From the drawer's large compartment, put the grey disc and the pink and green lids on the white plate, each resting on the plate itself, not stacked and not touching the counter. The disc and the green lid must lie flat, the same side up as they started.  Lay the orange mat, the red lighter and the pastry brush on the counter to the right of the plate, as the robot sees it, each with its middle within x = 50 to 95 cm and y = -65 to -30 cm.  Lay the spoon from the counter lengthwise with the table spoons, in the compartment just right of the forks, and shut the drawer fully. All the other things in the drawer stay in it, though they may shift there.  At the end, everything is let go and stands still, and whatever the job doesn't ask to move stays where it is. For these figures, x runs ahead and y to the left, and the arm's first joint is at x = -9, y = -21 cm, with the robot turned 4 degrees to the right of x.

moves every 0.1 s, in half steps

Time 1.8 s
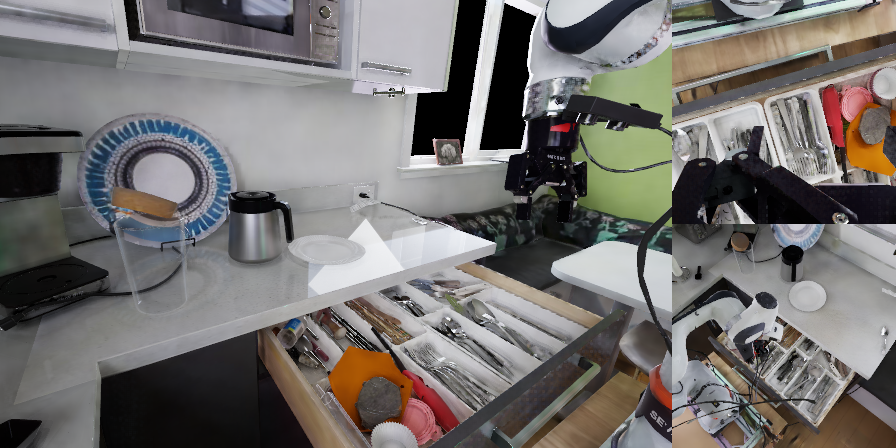C518 R589540377498596473405490470087e639462287

R504506529503498501460
R505512559507494501460
R511518587509492501460
R514514574506492500460
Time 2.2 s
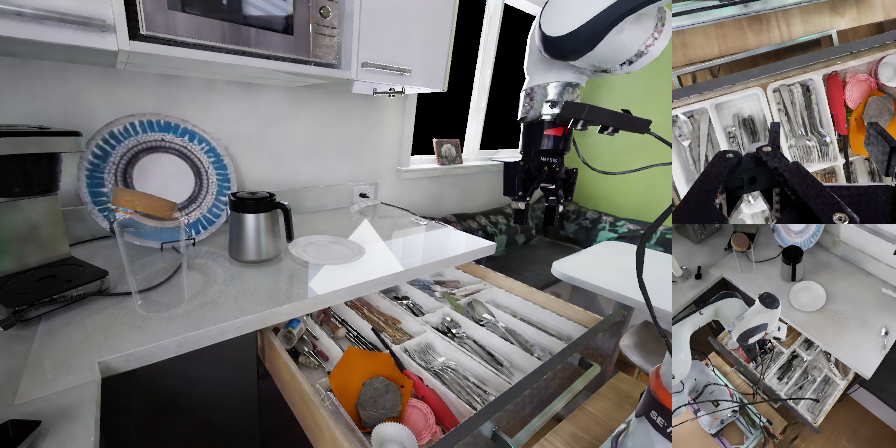C518 R589542383498597477406490468060e638460289

R515514581506492500467
R516512589506490500476
R519512601509488501486
R517508582506490500495
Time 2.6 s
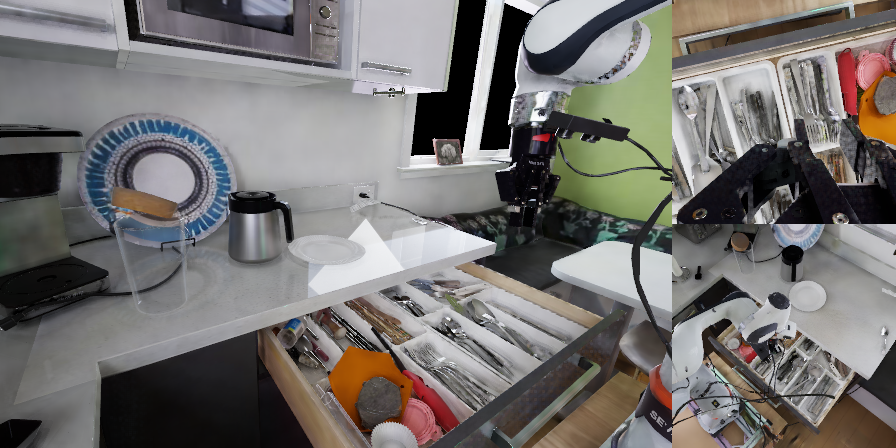C518 R590545394498598481407491464031e635456297

R519510585506490500500
R518512590508490499500
R519514603511490500500
R517510582508492499500
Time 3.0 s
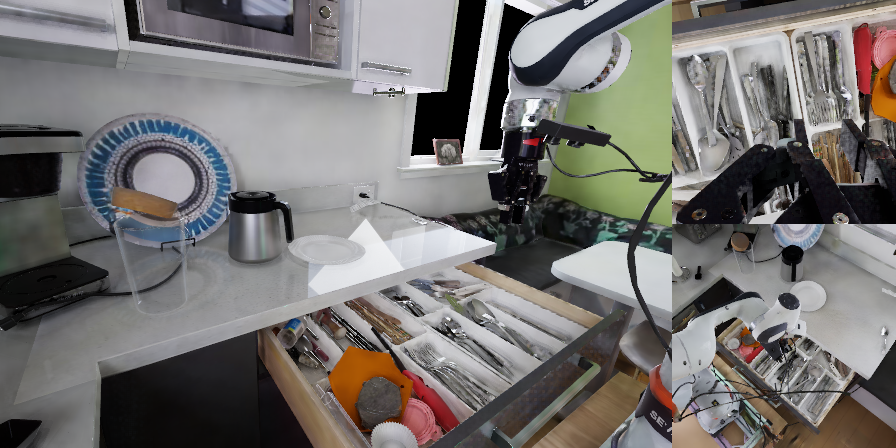C518 R591546404498599485408492461032e632453303

R518512584506490500500
R518514590508490499500
R519514603511488500500
R519512581508490499500
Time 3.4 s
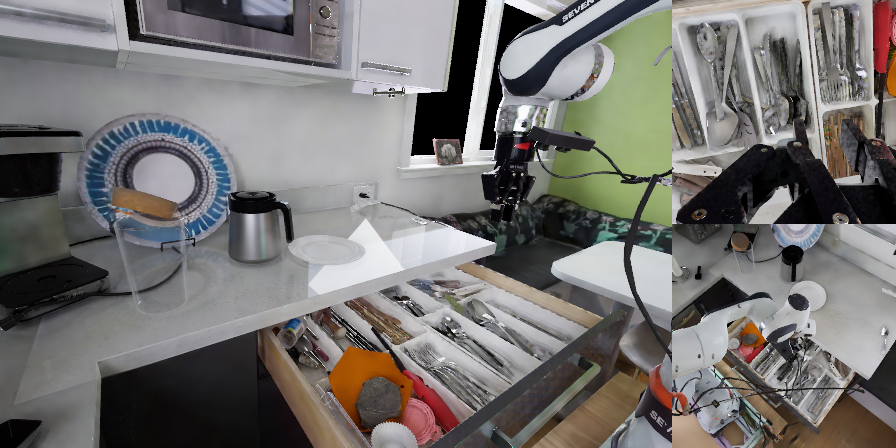C518 R592549415497599490410493458032e629451311

R519514585507490497500
R518514590508490499500
R519516603510488498500
R518512584507490497500
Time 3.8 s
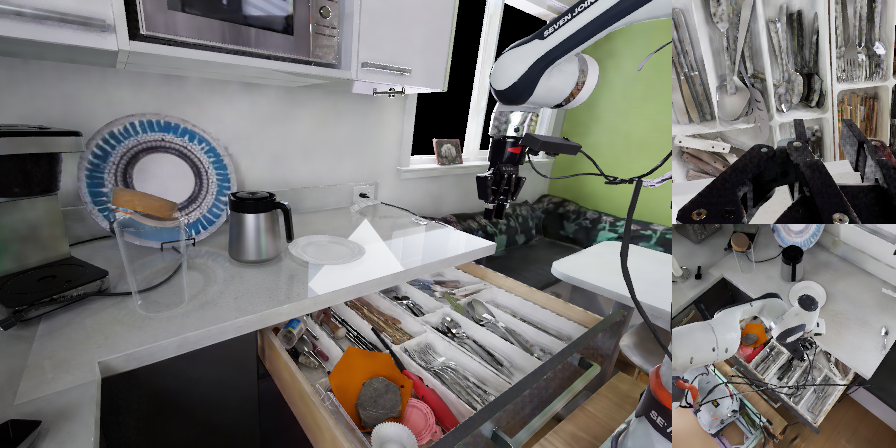C518 R593551428497600495412495454032e626449320

R519514585507490497500
R517516591508490499500
R519516603511488500500
R515514583506490500500
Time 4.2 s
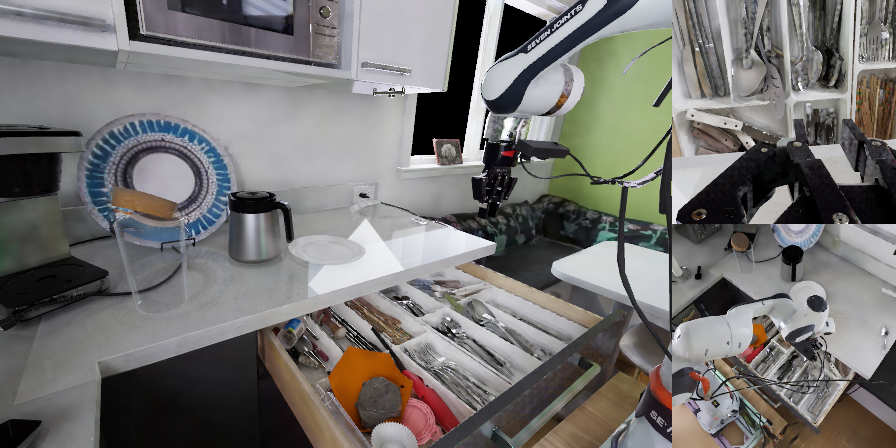C518 R595554440497600500413498450032e622449328

R514516585506490500500
R509516589507490501500
R509516603510490502500
R506514582508492503500
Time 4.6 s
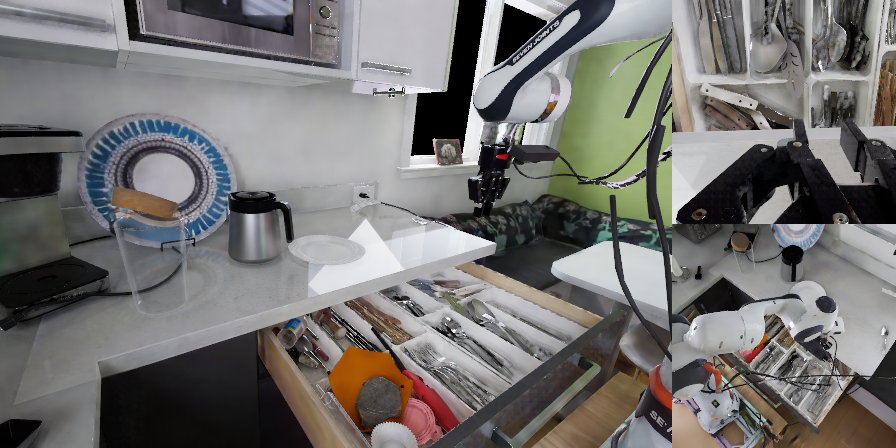C518 R597556451498600504416500446032e619449337

R508516586508492503500
R508518590508490503500
R508518601508488503500
R509516583506490504500
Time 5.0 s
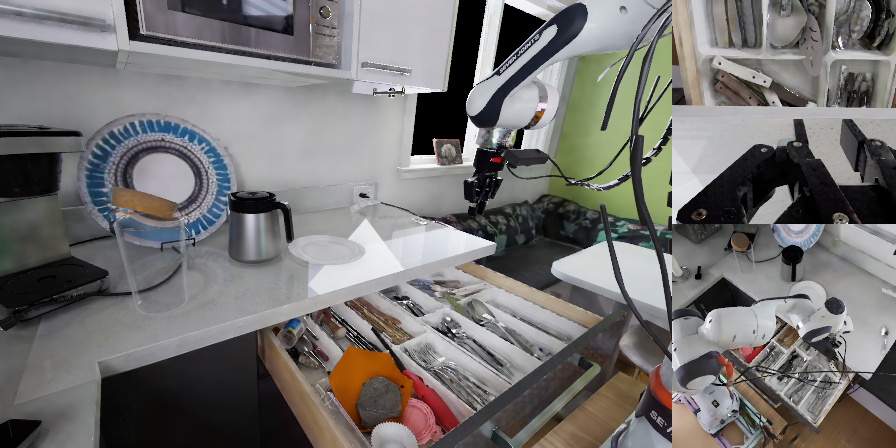C518 R598558462497600508418502443032e615451345

R511518587508492503500
R511518593510490502500
R511518604510490502500
R509516583507492501500
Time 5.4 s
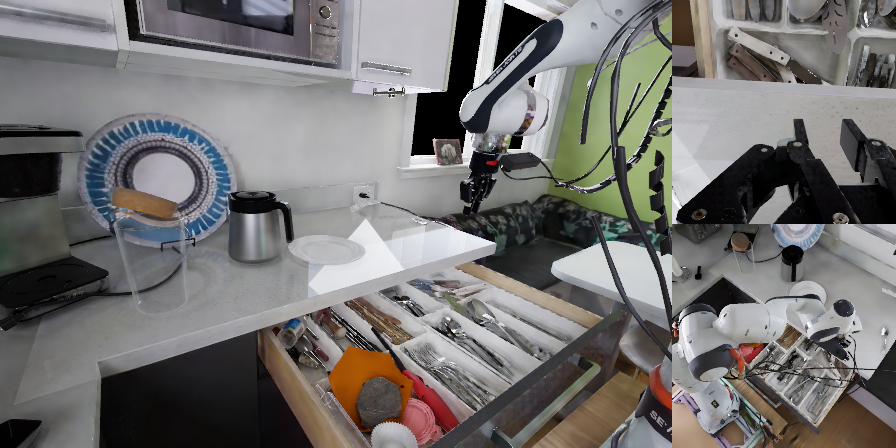C518 R599560473495599513420504440032e612454353

R509518589507492501500
R509520594510490502500
R511520604510488504500
R510516585508490503500
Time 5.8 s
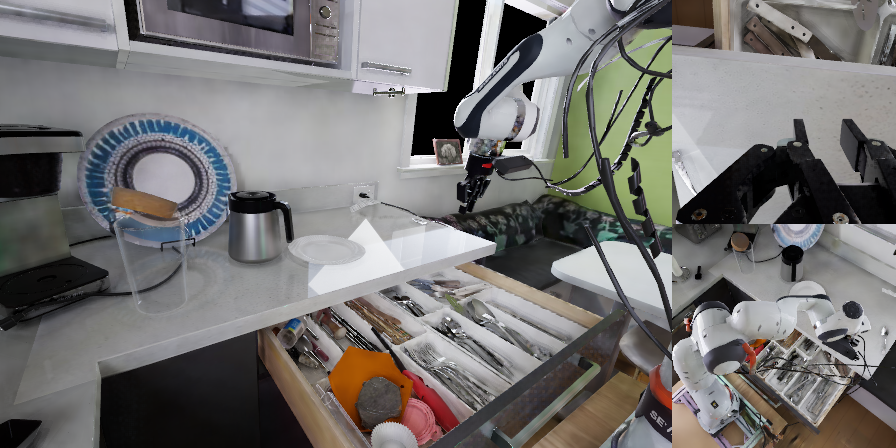C518 R600563485494598517422506438032e609457361

R509518589509490501500
R506520595510490502500
R503520605512488503500
R503518585508490503500
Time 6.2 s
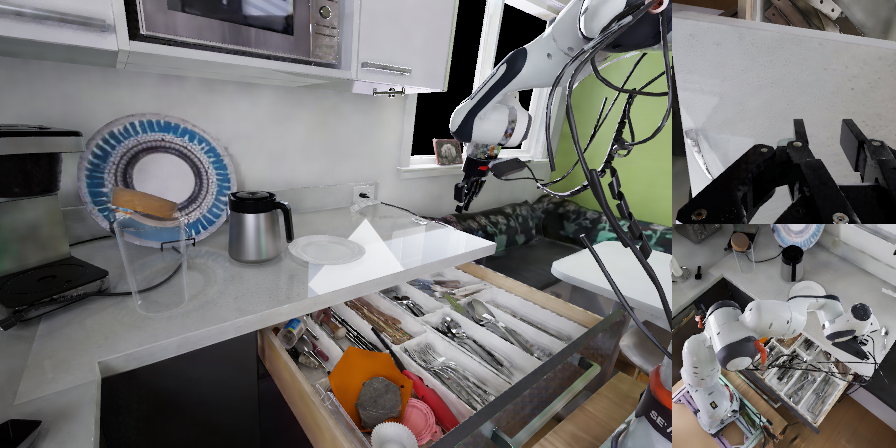C518 R602565496493598521424509435032e607462369

R505520589508490503500
R506520595510490502500
R504522607512488503500
R502518588510490504500
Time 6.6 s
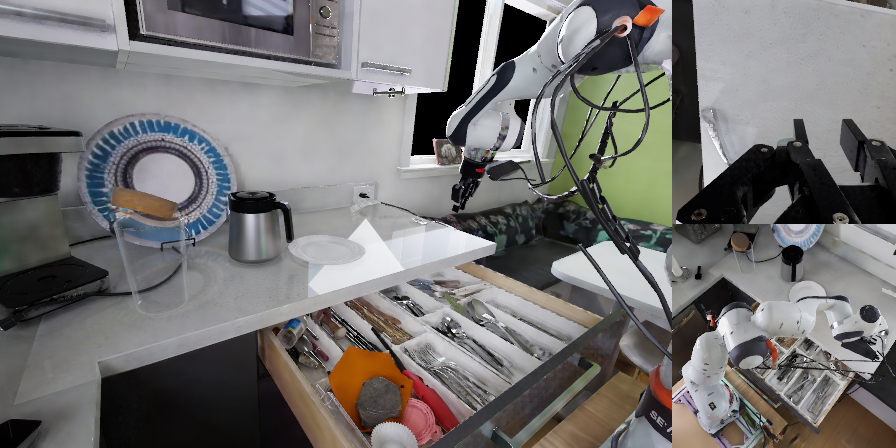C518 R603566506492597524427511433032e607467376

R504522592510490504500
R504522596510490504500
R504522607512488503500
R502518588510490504500
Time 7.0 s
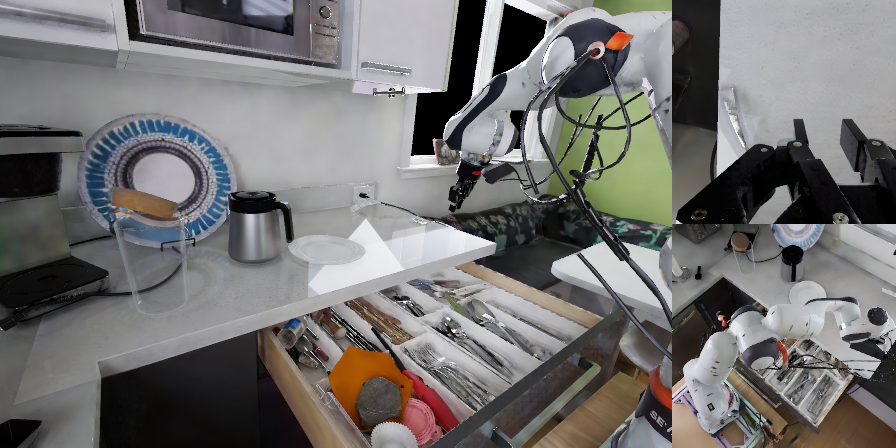C518 R605569518491595529429514431032e607475384

R504522592510490504500
R504522598510490504500
R505522609510488504500
R502520588509490505500
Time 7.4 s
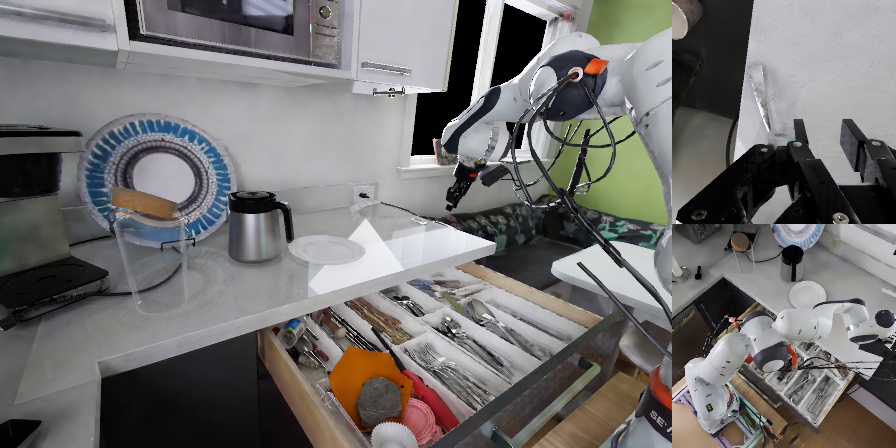C518 R606571528490594533431517429032e608482391

R503524590509488505500
R501524589509488505500
R501522589509486505500
R500522582509488505500
